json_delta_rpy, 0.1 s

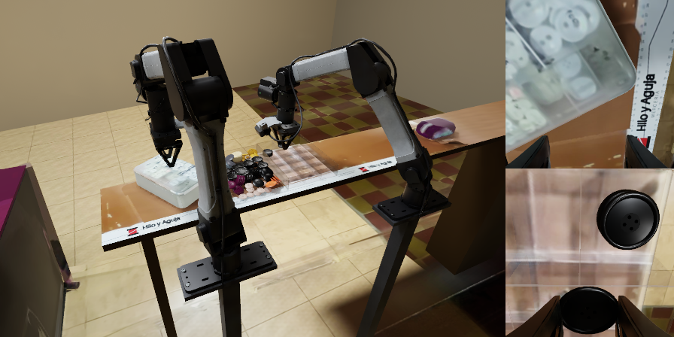R 393 -69 53, 4 2 -100, 100 5 4, 35. L 301 327 142, -1 0 -100, -100 0 1, 47. Camera -449 403 578, 77 -33 -55, -39 -92 0

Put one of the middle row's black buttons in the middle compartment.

{"right": {"position": {"x": -0.6, "y": -0.4, "z": -0.8}, "rotation": {"roll": -0.1, "pitch": 0.2, "yaw": 0.1}, "grip": 0.29}, "left": {"grip": 0.49}}
